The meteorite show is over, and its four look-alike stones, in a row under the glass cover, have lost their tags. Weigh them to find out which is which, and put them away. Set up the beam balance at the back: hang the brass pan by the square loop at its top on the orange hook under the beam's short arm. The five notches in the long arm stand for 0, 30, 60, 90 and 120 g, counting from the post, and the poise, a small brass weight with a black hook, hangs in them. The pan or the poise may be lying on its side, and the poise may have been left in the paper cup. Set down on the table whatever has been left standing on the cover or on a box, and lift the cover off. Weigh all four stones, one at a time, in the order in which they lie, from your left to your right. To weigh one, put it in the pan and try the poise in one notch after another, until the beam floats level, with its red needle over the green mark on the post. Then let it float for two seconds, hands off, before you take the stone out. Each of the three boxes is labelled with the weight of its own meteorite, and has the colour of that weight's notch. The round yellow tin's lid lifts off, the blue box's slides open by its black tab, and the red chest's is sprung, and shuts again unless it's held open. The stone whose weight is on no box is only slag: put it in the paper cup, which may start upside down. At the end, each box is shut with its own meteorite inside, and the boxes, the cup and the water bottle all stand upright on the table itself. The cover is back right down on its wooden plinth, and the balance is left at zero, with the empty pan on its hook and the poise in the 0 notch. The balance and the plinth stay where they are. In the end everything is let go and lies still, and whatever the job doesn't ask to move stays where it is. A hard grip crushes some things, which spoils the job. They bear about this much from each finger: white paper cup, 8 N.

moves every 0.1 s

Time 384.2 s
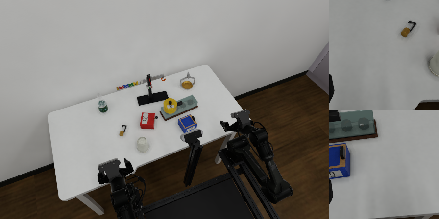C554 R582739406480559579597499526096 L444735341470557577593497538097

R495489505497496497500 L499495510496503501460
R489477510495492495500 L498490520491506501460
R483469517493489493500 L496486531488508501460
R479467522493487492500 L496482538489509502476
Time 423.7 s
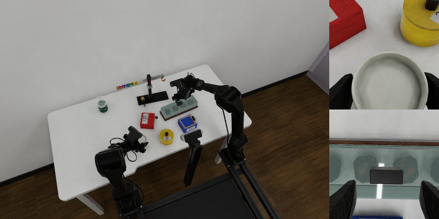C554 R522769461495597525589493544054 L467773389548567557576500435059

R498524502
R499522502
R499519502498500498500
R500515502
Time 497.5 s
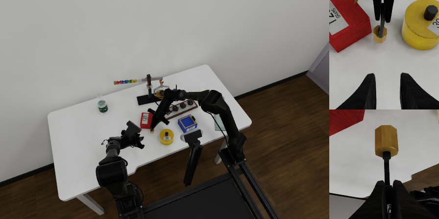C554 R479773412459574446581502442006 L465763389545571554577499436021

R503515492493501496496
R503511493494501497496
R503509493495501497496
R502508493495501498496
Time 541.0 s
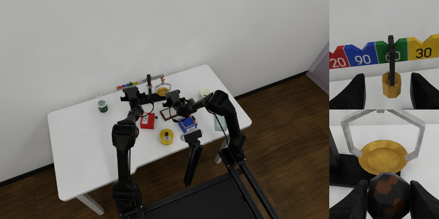C554 R503768472476543587596497528034 L451755468477528593597499524039

R476498531499511498490
R481503526498509499490
R487508527499505499490
R490512529
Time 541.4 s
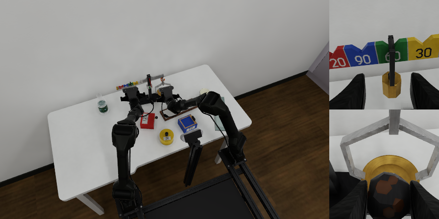C554 R497770480484545588598496520034 L451755468477528593597499524039

R491513531
R493512531
R493509526
R493506523
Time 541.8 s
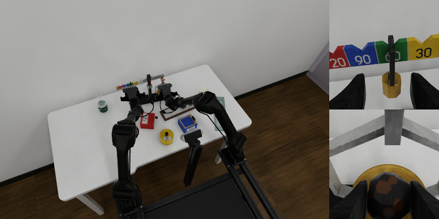C554 R495776490485546588598496519034 L451755468477528593597499524039

R495502514
R496498507
R497496502
R497495501
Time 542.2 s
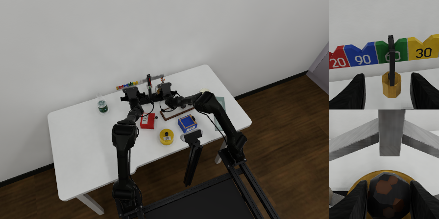C554 R495777493485545588598496519034 L451755468477528593597499524039

R497499501
R497503501
R498507500
R498508500
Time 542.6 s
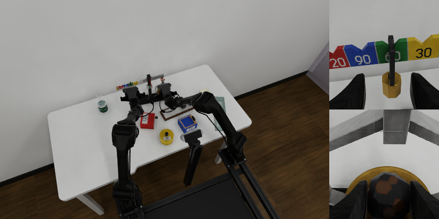C554 R495779493485546588598495519034 L451755468477528593597499524039

R498504500
hold
R499498501502500500517
R499497501502500500517
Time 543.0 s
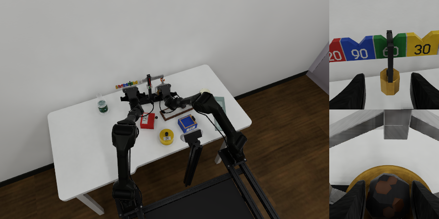C554 R494780493484545588598495520043 L451755468477528593597499524039

R499497501501500500512
hold
hold
hold
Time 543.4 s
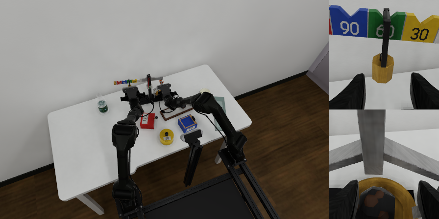C554 R494780493484545588598495520050 L451755468477528593597499524039

hold
R500494499
R500488499
R503485491
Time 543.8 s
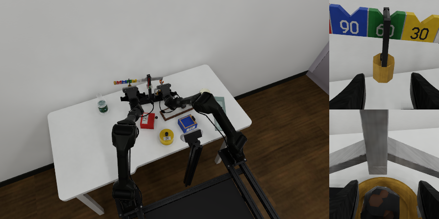C554 R495779493485545588598495519050 L451755468477528593597499524039

R504482483
R505483478
R505486478
R506488482
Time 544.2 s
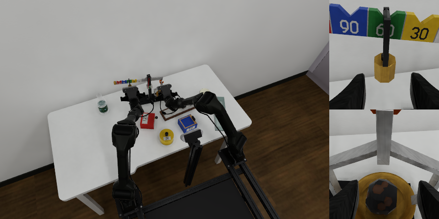C554 R495774487484545588598494521050 L451755468477528593597499524039

R506490485
R505492490
R504493492
R504494492
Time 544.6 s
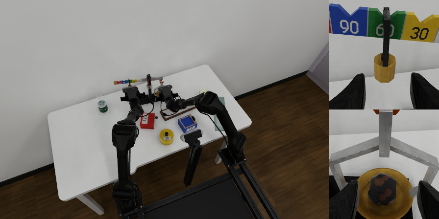C554 R496773484484545588598494521050 L451755468477528593597499524039

R505493491
R505493490
R505493491
R504495494
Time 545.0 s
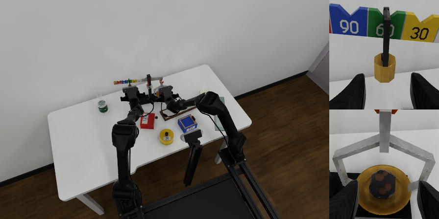C554 R497771481484545588598494521050 L451755468477528593597499524039

R503496496
R503497498
R503497498
R502497498
R502497498
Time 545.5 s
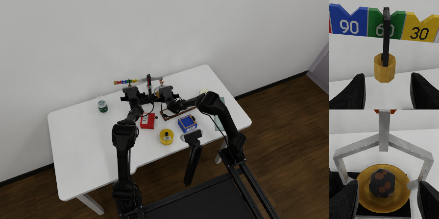C554 R497771481484545588598494520050 L451755468477528593597499524039

R502497499
R501498499
hold
hold
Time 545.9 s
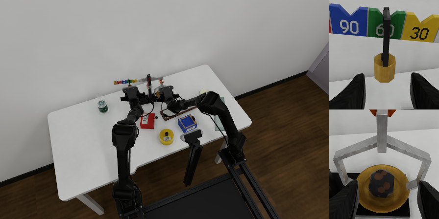C554 R497770481484545588598495520050 L451755468477528593597499524039

hold
hold
L497502508
L494504516
L493506519
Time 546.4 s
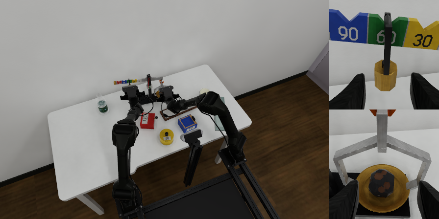C554 R497770481484545588598495520050 L450755471477527594597499525039

L494508519
L496508517
L497508517
L498506510
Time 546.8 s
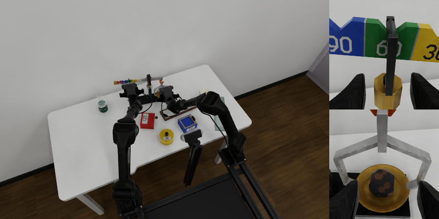C554 R497770481484545588598495520050 L448757477477527594597499524039

L499505505
L500503501
L501502500
L501502500
L501502500
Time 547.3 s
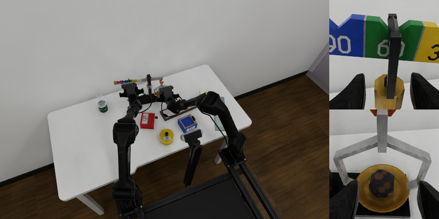C554 R497770481484545588598495520050 L448757477477527593597499524039

L501501500499500500475
L500501500499500500475
L500500500499500500486
L500500500500500500493
